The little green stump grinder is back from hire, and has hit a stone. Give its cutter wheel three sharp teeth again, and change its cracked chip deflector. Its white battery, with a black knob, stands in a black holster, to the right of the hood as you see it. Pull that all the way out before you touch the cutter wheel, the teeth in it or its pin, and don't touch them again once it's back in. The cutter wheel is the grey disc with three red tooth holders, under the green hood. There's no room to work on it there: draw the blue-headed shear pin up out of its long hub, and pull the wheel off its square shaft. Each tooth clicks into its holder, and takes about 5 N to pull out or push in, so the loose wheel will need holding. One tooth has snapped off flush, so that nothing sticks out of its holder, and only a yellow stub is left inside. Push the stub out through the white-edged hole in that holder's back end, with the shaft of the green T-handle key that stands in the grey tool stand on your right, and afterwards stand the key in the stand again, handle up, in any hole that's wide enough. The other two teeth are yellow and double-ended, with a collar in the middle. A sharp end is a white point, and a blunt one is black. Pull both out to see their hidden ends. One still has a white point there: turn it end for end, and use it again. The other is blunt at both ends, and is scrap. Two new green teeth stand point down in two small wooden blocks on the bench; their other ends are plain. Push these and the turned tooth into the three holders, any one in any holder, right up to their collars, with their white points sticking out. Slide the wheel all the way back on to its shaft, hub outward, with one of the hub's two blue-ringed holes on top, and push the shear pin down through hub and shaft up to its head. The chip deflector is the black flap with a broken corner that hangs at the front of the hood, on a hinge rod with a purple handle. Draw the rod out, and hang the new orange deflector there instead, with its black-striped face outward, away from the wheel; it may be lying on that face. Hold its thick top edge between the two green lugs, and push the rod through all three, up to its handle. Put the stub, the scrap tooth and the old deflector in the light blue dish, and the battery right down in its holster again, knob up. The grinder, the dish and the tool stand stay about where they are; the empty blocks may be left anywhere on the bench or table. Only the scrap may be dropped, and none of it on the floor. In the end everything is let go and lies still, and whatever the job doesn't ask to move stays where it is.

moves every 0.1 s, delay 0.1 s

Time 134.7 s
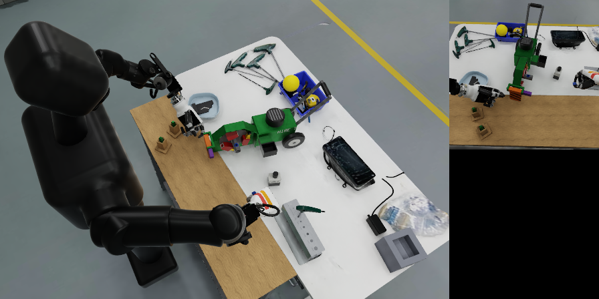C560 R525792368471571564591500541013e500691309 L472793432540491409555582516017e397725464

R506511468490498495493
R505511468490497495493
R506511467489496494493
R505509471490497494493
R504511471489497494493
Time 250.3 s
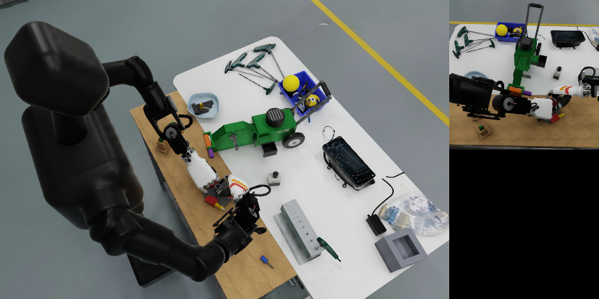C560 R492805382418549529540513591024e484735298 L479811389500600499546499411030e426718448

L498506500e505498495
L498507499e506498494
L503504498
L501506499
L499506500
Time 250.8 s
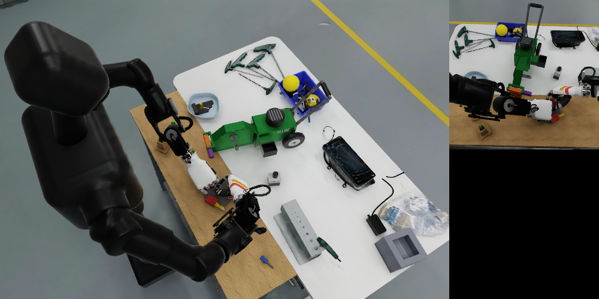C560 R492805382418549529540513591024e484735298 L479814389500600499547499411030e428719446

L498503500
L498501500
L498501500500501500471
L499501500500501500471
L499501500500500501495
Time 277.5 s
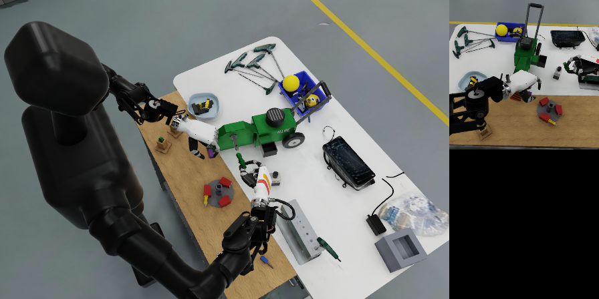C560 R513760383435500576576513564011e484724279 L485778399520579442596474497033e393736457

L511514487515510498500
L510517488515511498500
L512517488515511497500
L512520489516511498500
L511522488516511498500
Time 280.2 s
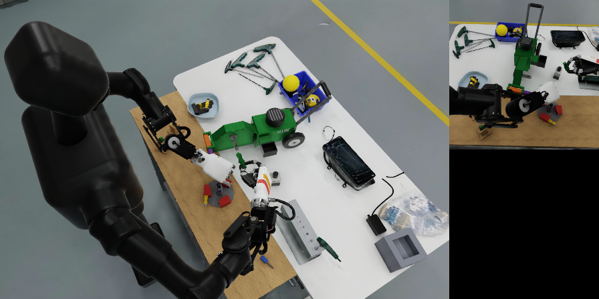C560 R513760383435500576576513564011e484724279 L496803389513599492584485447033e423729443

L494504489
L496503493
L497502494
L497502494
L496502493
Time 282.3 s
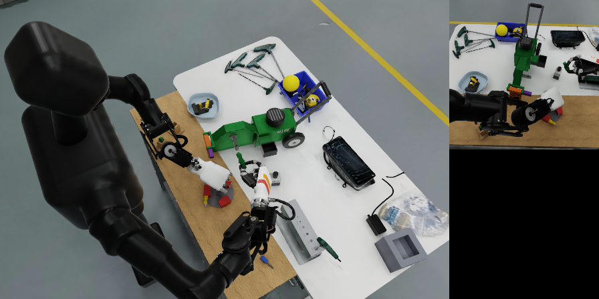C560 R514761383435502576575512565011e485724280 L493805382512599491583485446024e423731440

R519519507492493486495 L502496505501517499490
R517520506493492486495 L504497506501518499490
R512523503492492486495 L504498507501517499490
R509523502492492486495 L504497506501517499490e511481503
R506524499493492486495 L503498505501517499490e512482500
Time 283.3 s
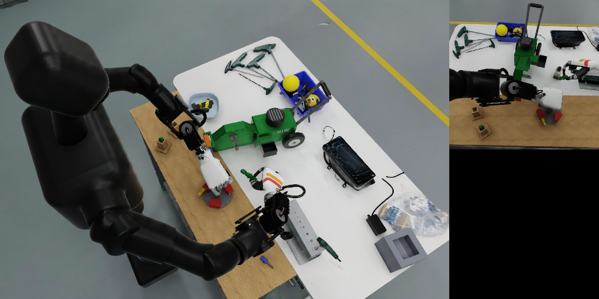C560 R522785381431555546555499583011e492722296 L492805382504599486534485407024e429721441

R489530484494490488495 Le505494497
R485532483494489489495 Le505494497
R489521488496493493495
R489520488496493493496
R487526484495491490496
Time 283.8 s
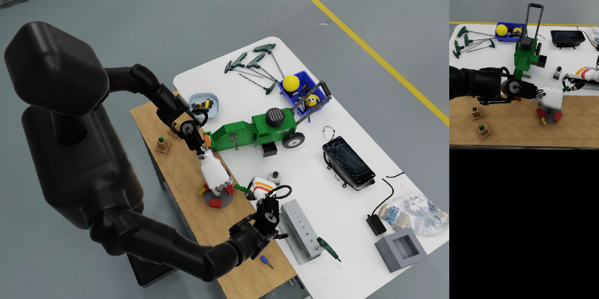C560 R518798375437572530541497591010e492724295 L492805382505599486533485407024e431719440

R487522486496493493496
R489519488496494494496
R491519488496494494496
R489519489497494495496
R491516492498495496496
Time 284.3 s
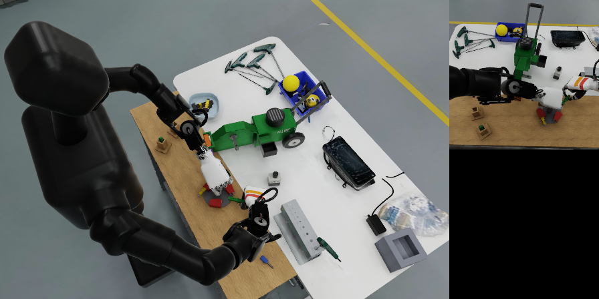C560 R514809368445582517529499596010e490725293 L492805382505599486533485407024e431719440

R492514496499497498496
R495512498
R496511498
R496509498
R496508499
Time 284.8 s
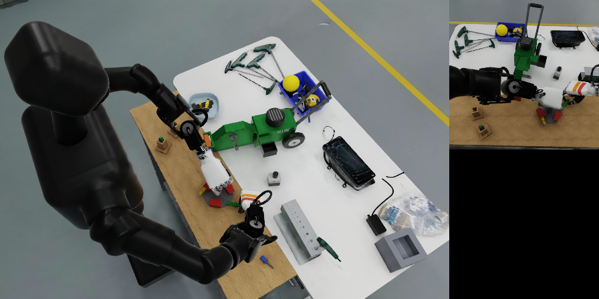C560 R512814367447584515526499597010e489727294 L492805382505599486533485407024e431719440

R497507499
R495504499
R493502499
R493502499
R496502498
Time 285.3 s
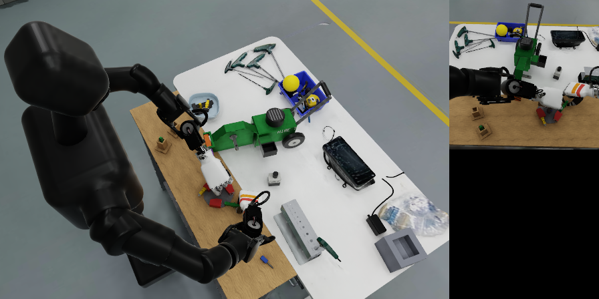C560 R510816368447584515526499597010e489728295 L492805382505599486533485407024e431719440

R498502498
R498501498
R498501498
R498501498
R498501499
hold
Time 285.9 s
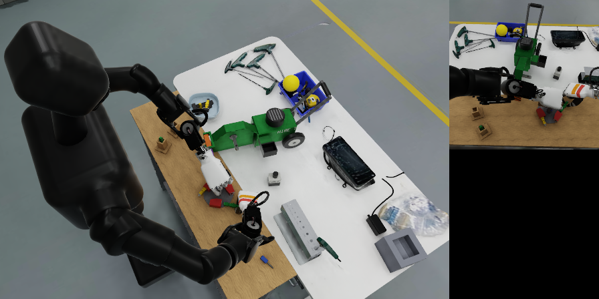C560 R509816367447583514526500597010e489728294 L492805382505599486533485407024e431719440

hold
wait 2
R498499498
R497499496500499500496
R495499497
R493499500
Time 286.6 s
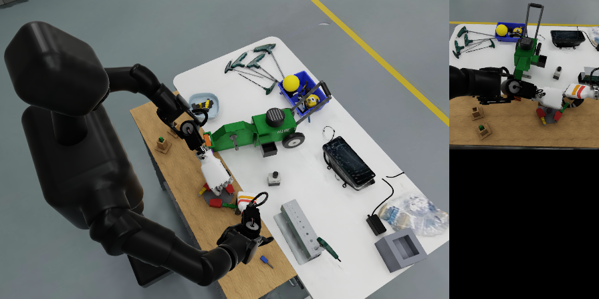C560 R508816366447584514525500597010e489728293 L492805382505599486533485407024e431719440

R493500502
R493500501
R492500501
R491500502
R493500502
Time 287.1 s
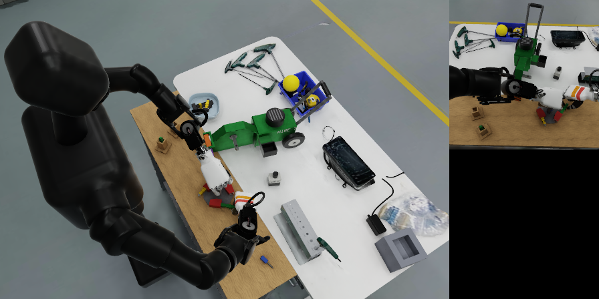C560 R506816366448584514526500597010e488727291 L492805382505599486533485407024e431719440

R495499502
R496499502
R496499502
R496499502
R496499502
R496499502
R497499502
R498499502
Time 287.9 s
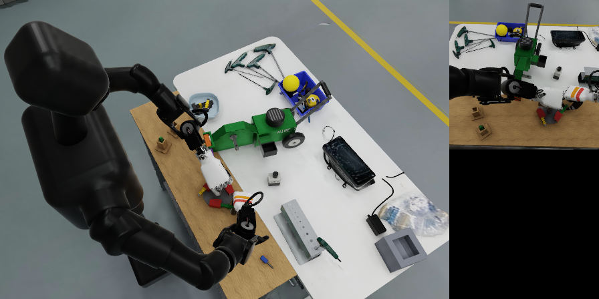C560 R505816367447584514525500597010e488727291 L492805382505599486533485407024e431719440

R503500500
R503500500
R502500499
R502500499
R502500500
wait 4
R497500500
R493499501499500499496
R490499501
R488499502500500499496
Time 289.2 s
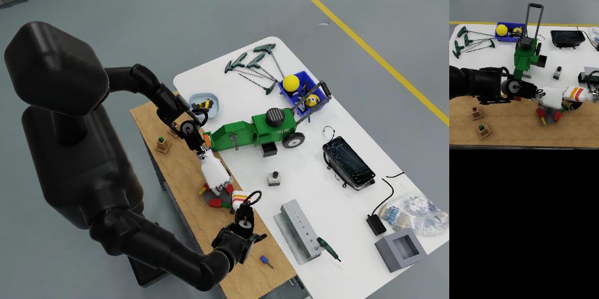C560 R504816367448584513526501597010e488727290 L492805383505599486533486407024e431719440

R488499503
R487500502
R490500502
R490500502
R491501502501498504496
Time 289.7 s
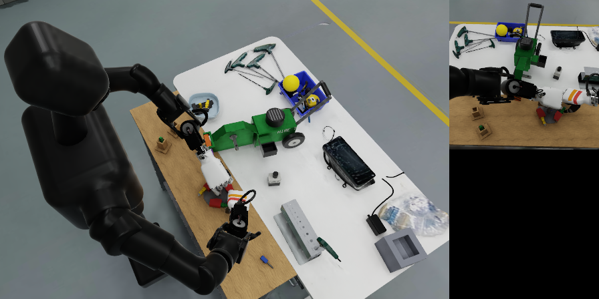C560 R500815368449585514526500596010e488727289 L492805383505599486533486407024e431719440

R490503503502496508496
R494501502501498502496
R494499502499501496496
R493499500
R494499500
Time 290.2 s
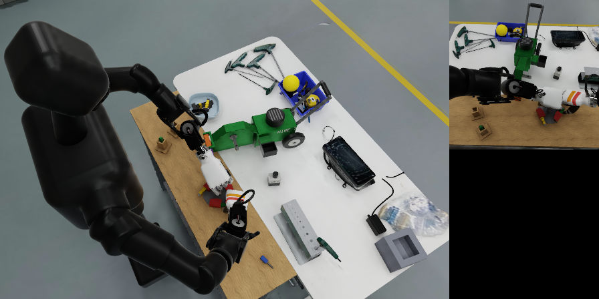C560 R498816368448584513526500597010e487727289 L492805383505599486533486407024e431719440

R494499501
R494500501
R495500502
R495500502
R495500501
R495500501
R495500501
R495500501
R495500501
R495500501
R496500501
R496500501
R497500502
R499500502
R499500502501500500522
R499500502501500500522
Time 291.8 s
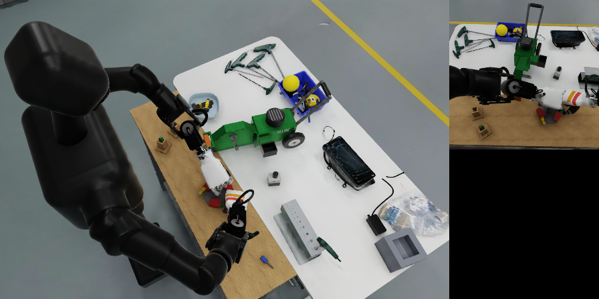C560 R498816368448584513526500597010e487727289 L492805382505599486533486407024e431719440

R499500501500500500513
R502501499499501500505
R503501498
R503501498
R503501498
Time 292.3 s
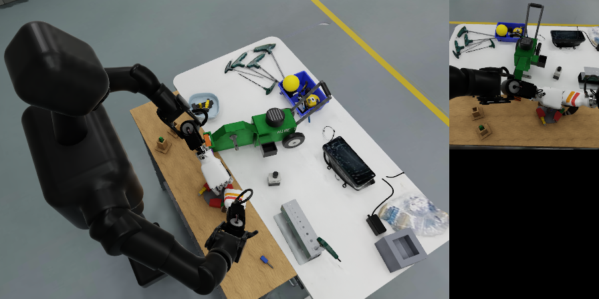C560 R497815369447584514525500597020e487727289 L492805383505599487533486407024e431719440

R511495496
R519490494
R524486495
R523486495
R515491497 L500499499500500500522
R507497499 L500499499500500500522
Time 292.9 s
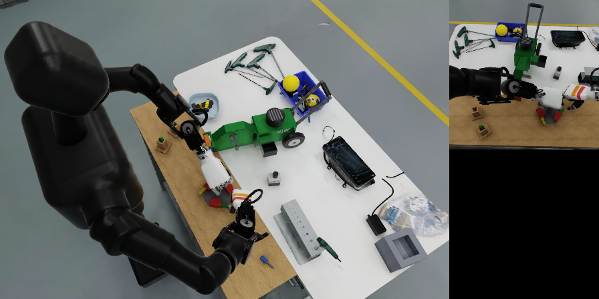C560 R505811366447584513525500597020e489724288 L492805383505599486533486407024e431719440

L500500500500500500517
L501500501500500500505
hold
hold
hold
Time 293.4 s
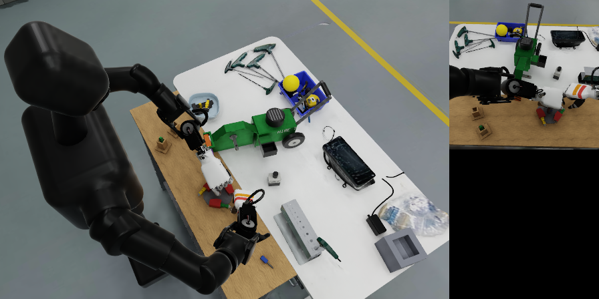C560 R506811366447584514526500597020e489724288 L492805382505599486533485407034e431719441

L503491503
L506482505
L510477509
L510477510
L492484511499496501500
L475490512497491503500
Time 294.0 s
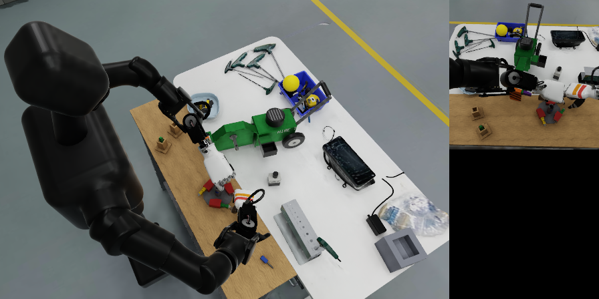C560 R506810366447584514526500597020e489724289 L494796384505599485534484407034e431714444

L465494515496490505500
L476497513497493504500
L476498514498492504500
L471497515497490504500
L465497517496489505500
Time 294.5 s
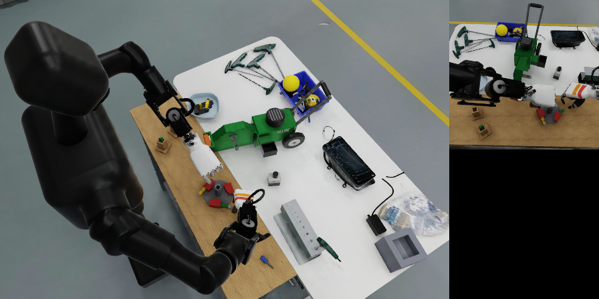C560 R506810366447584514526500597020e489724289 L481793388501598480548482414034e423710456

L478499513497492504500
L478499515498492504496
L473498519497489505500
L466499522497488506500
L479500516498492503500
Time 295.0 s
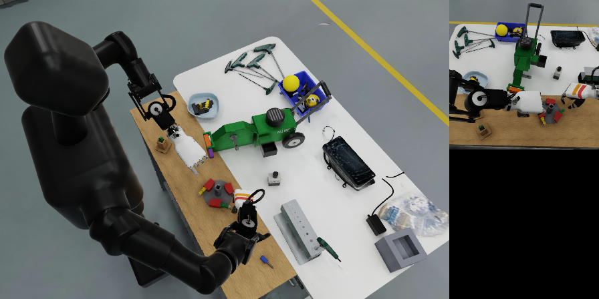C560 R506810366447584514526500597020e489724289 L467791395498596473563481425034e413708465

L480501517499492503500
L475500521498490504500
L469501525498488506500
L481500518499492504500
L482502520499492504500
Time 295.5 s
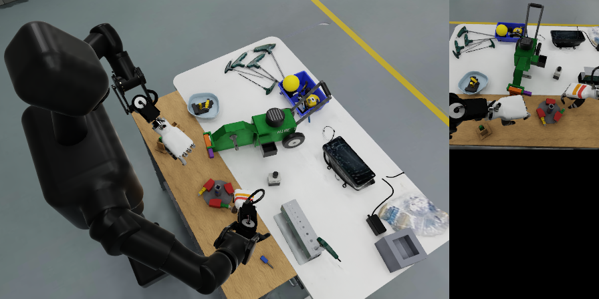C560 R506810366447584514526500597020e489724289 L456791404496595470575483437034e401705471

L478502525499490504500
L473503530499488506500
L482502521500492504500
L483503522500492504500e476496504
L480504526500490504500e472494504
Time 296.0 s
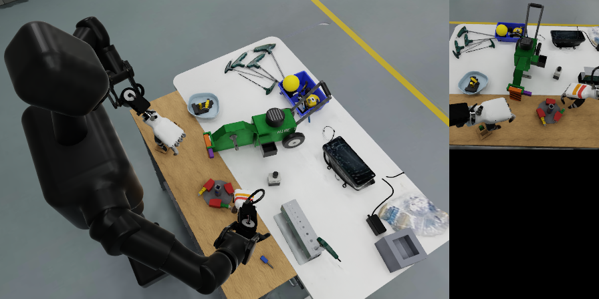C560 R506810366447584514526500597020e489724289 L446791414494594467585487449034e390702474

L476507531501489506500
L484504523500492504500
L489503519500494503500
L490505519501494503500
L491505518501495503500
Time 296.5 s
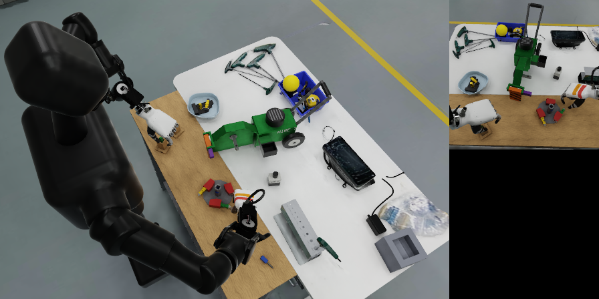C560 R506810366447584514526500597020e489724289 L439793425493594466592493461034e381699475

L492504515501496503500
L493503513501496502500
L495503510501497502500
L495503508
L496502507500498501500
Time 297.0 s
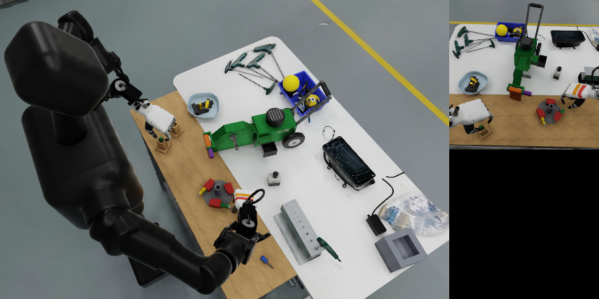C560 R506810366447584514526500597020e489724289 L436794431491594467594497467034e378697475

L496502507
L496502507500498502500
L496502507
Re503496501 L498501505
Re503496501 L499501503
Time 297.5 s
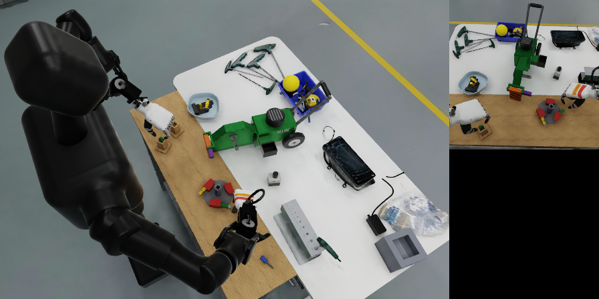C560 R506810366447584514526500597020e489724289 L435795433490594466595499469034e377696475

L499500502
L498500501
L499500501
hold
hold
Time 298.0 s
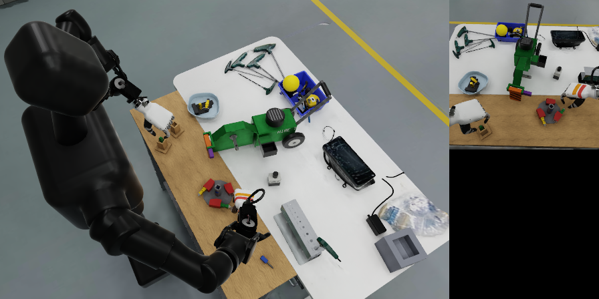C560 R506810366447584514526500597020e490723289 L435795434490594466595499469034e377696475

hold
hold
hold
L500506501
L500511501
L499513500
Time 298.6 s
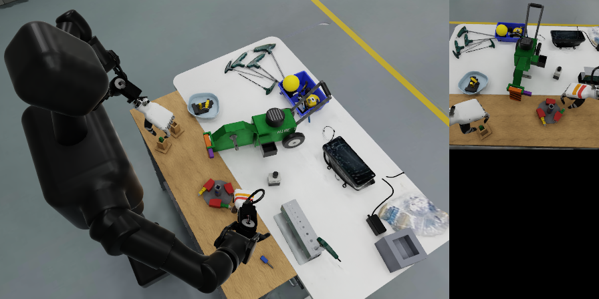C560 R506810366447584514526500597020e490723289 L435796434491594467595499470034e377697475

L499508499
L499506499
L499506499500499500500
L499507499
L499507498
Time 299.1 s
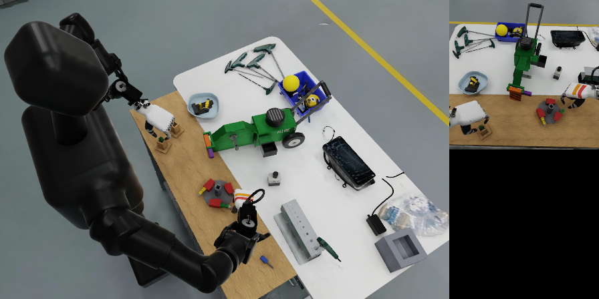C560 R506810366447584514526500597020e490723289 L435800435491594467596499470034e379699475

L500507499
L500507499
L499505499
L499502498
L500501498499500500467
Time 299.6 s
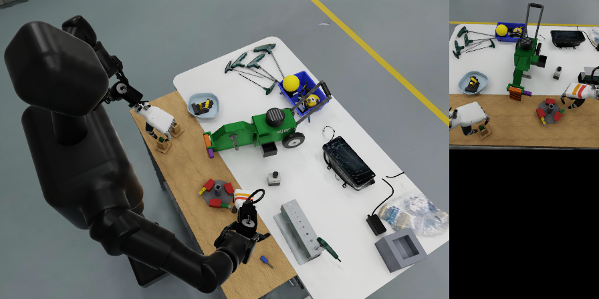C560 R506810366447584514526500597020e490723289 L435802435491594467596499471034e380701475

L500501499499500500467
L500501499500500500494
L500500499500500500494
L499500499500501500494
hold
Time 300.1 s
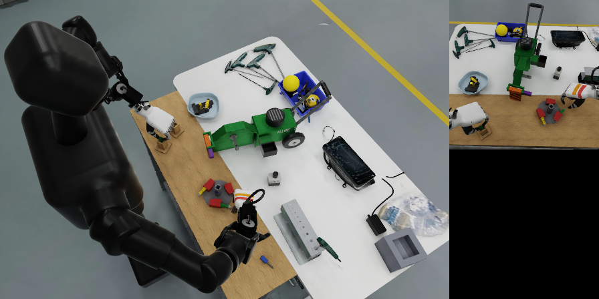C560 R506810366447584514526500597020e490722289 L435803435491594466595498470012e380701475

hold
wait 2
R502490496499493497513
R505481493498485493513
R506478495498482492508
R505480497498483493500
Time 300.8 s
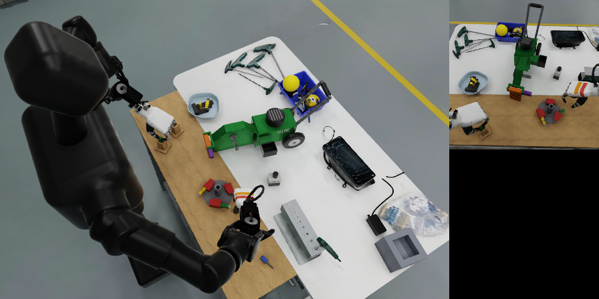C560 R507806364451587505512501599029e492719289 L435803435491594466595498470012e380701475

R501483503498483493507
R498486508498483492507
R493491516498482493506
R490495521498482493500
R487500527499483493500
